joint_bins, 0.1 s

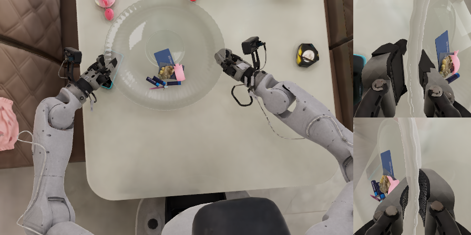R joints -24 -43 6 -86 19 -5 2, 565 -75 136, 66 71 -27, 42 -63 -65, 6. L joints 54 -44 -57 -68 -5 -29 -30, 572 267 135, 66 -70 -28, -41 -64 65, 8. Camera 291 81 1322, 7 -1 -100, -8 -100 0

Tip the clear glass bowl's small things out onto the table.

127 125 128 132 121 124 122 0 126 125 128 135 135 119 136 0
